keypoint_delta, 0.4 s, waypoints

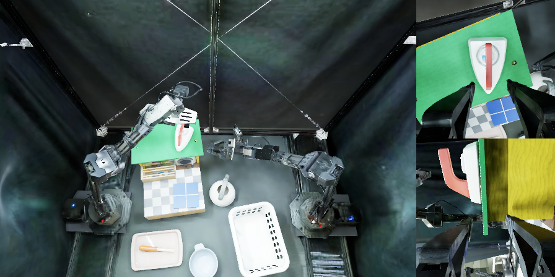R 9 1040 465, -99 2 14, 2 100 -1, 41. L -111 910 511, 6 98 21, 98 -2 -19, 40. Camera 1244, 0 90 44, 100 0 0

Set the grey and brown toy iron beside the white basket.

R500500500500505500500496500 L500512505492501497501500494
